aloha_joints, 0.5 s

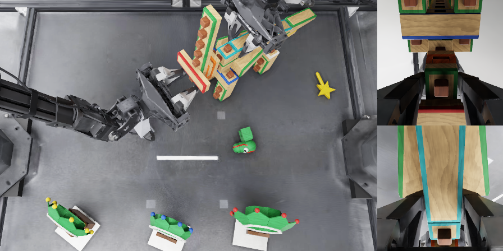R joints -42 11 8 19 66 96, 226 -110 141, -19 27 -94, -82 -58 0, 31. L joints 6 21 40 -35 -58 -163, 157 -13 125, 58 -80 -14, 81 59 1, 31. Camera -156 -1 806, 29 0 -96, 0 -100 0
[0.104, 0.366, 0.693, -0.617, -1.004, -2.845, 0.55, -0.725, 0.196, 0.146, 0.340, 1.160, 1.678, 0.55]

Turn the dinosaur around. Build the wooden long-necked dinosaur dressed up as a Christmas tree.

[0.107, 0.384, 0.689, -0.612, -1.006, -2.852, 0.00, -0.725, 0.196, 0.146, 0.340, 1.160, 1.678, 0.00]
